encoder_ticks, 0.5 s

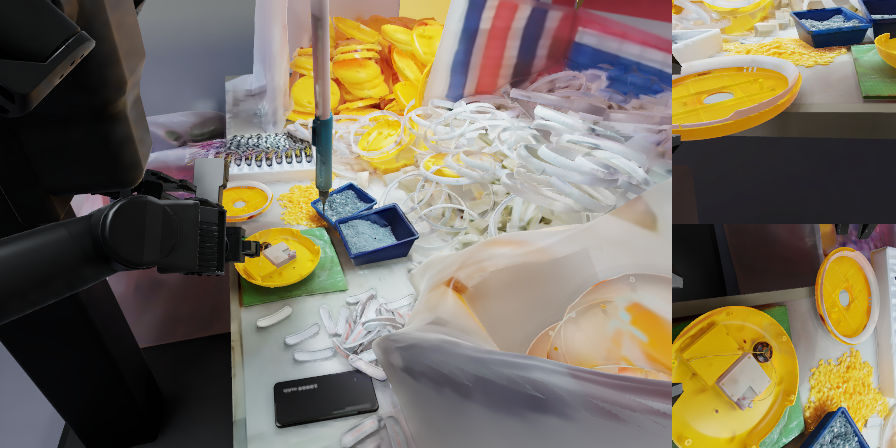R joints 51 -48 1 -145 4 26 45, 168 -132 145, 15 69 -71, 98 -22 0, 60. L joints 41 50 -66 -119 -29 65 62, 51 237 52, 89 7 -45, -45 1 -89, 39. Camera 226 -718 613, 18 79 -59, 97 -23 -1
2629,1506,2062,402,2095,2349,2561,60,2517,2614,1302,693,1722,2791,2752,39

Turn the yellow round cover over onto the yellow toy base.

2629,1506,2062,402,2095,2349,2561,60,2524,2546,1352,809,1754,2696,2840,40
